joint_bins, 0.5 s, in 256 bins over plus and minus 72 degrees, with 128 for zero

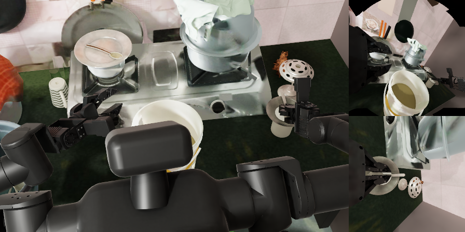R joints -35 -88 63 -98 -96 6 -15, 520 -528 126, 76 -8 -64, -11 -99 0, 10. L joints -47 68 -57 -148 7 40 -8, 468 58 332, 73 -61 -30, -49 -16 -85, 39. Camera -350 14 1227, 63 -10 -77, -16 -99 0

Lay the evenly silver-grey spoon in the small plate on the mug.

128 128 128 128 128 128 128 52 128 128 128 128 128 128 128 95
